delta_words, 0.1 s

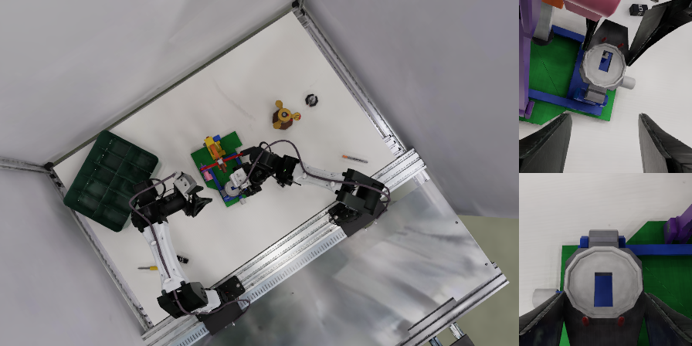R -75 1323 58, -79 45 -41, -46 0 89, 58. L -176 1218 27, 78 46 43, 60 -36 -72, 47. Camera 1425, 0 100 8, 100 0 0

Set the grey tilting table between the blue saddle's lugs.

R right 1 down 9 tipaway 0 close 41 L right 0 open 1
